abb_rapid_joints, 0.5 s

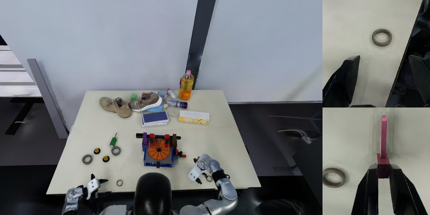R joints -65 -74 64 10 -12 -26 70, 281 -235 27, 3 0 -100, 68 73 2, 11. L joints 26 58 17 9 -36 -21 -73, 157 255 37, 45 -74 -49, -86 -51 -1, 59. Camera -84 -17 987, 66 2 -75, 7 -100 3
T_ROB_R: MoveAbsJ [-64.9,-74.3,64.2,10.4,-11.9,-26.2,70.2], vmax, fine, tool0;
T_ROB_R: g_MoveTo 11.0;
T_ROB_L: MoveAbsJ [26.1,58.5,17.3,9.1,-36.1,-20.6,-73.4], vmax, fine, tool0;
T_ROB_L: g_MoveTo 58.6;

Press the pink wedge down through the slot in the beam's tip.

T_ROB_R: MoveAbsJ [-61.9,-75.7,61.9,-0.6,-4.8,6.7,71.2], vmax, fine, tool0;
T_ROB_R: g_MoveTo 0.0;
T_ROB_L: g_MoveTo 57.5;
